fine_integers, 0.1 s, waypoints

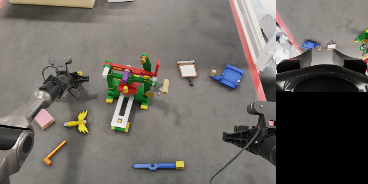R 278 -313 230, 60 -1 -80, 3 100 1, 41. L 592 257 47, 70 6 -71, -10 99 -1, 32. Camera 22 -23 795, 56 0 -83, 1 -100 0
27796,-31265,23028,421,24929,-13,4075,59202,25673,4685,-1290,23617,325,3229

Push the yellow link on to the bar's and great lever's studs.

27821,-31240,23064,497,24878,53,4074,59859,25724,4749,-1279,23556,509,3256
